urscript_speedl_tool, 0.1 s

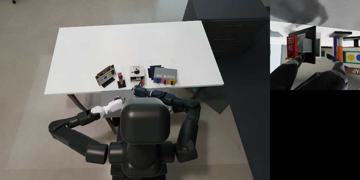R -4 1092 595, -27 46 85, -95 2 -31, 47, tips 0 86 170, 0 151 180, -12 94 122, -29 102 125, -46 106 121. L -119 1040 477, 10 37 92, 99 6 -13, 43, tips -3 100 159, -3 166 162, 11 110 106, 31 106 108, 49 108 108. Camera 1174, -1 89 46, 100 1 0

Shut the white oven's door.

speedl(in_tool([-0.047, 0.059, 0.091, 0.10, 0.00, 0.06]), a=5) # right
rq_move(132) # right
set_thumb([0.000, 0.000, 0.000]) # right
set_index([0.000, 0.000, 0.000]) # right
set_middle([0.000, 0.000, 0.000]) # right
set_ring([0.000, 0.000, 0.000]) # right
set_little([0.000, 0.000, 0.000]) # right
speedl(in_tool([0.000, 0.000, 0.000, 0.00, 0.00, 0.00]), a=5) # left
rq_move(119) # left
set_thumb([0.000, 0.000, 0.000]) # left
set_index([0.000, 0.000, 0.000]) # left
set_middle([0.000, 0.000, 0.000]) # left
set_ring([0.000, 0.000, 0.000]) # left
set_little([0.000, 0.000, 0.000]) # left
